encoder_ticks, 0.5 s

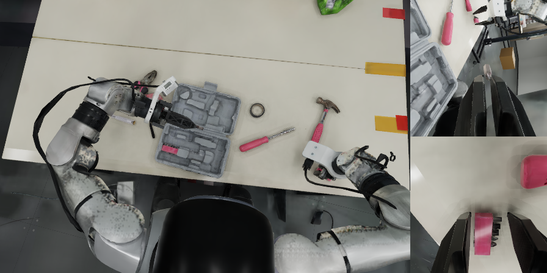R joints -83 -84 122 5 45 16 36, 208 -300 14, 1 7 -100, 92 -40 -2, 32. L joints -58 56 -47 21 -85 70 -57, 249 66 153, -13 -93 -35, -33 -29 90, 4. Camera 96 16 755, 21 2 -98, 14 -99 1
1106,1095,3434,2107,2556,2226,2459,32,1382,2689,1516,2291,1077,2847,1397,4

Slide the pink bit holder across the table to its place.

978,1003,3437,2019,2508,2300,2559,32,1382,2689,1516,2291,1077,2847,1397,0
